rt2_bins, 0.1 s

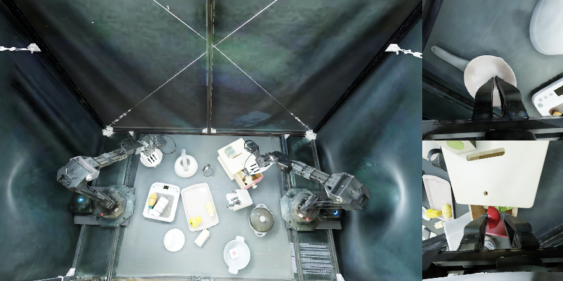R 162 -210 91, 0 34 -94, 50 -82 -29, 27. L 246 301 30, 10 -10 -99, -75 -67 -1, 0. Camera -219 -10 1237, 44 0 -90, 2 -100 1

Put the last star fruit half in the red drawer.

0 128 128 128 128 128 128 255 128 128 128 128 128 129 255
